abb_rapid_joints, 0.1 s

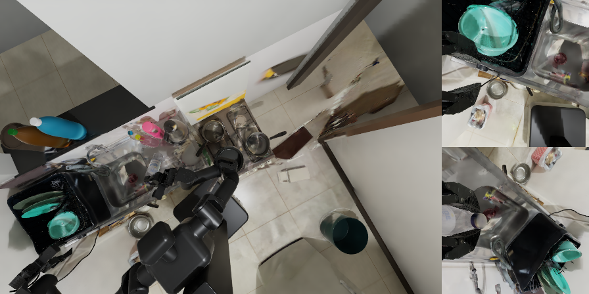R joints -15 -49 34 -148 17 40 54, 370 -18 247, 37 67 -64, 81 11 58, 32. L joints 52 87 69 -103 1 15 -97, 392 513 345, 10 -6 -99, -99 -7 -9, 39. Camera 136 -428 1480, 7 -6 -100, -68 -73 0
T_ROB_R: MoveAbsJ [-15.2,-48.8,34.3,-147.5,17.3,39.8,53.5], vmax, fine, tool0;
T_ROB_R: g_MoveTo 31.8;
T_ROB_L: MoveAbsJ [51.8,87.5,69.3,-102.7,1.3,15.2,-96.7], vmax, fine, tool0;
T_ROB_L: g_MoveTo 38.9;

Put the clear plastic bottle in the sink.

T_ROB_R: MoveAbsJ [-26.2,-44.0,50.0,-136.5,29.0,29.3,55.1], vmax, fine, tool0;
T_ROB_R: g_MoveTo 0.0;
T_ROB_L: g_MoveTo 39.9;
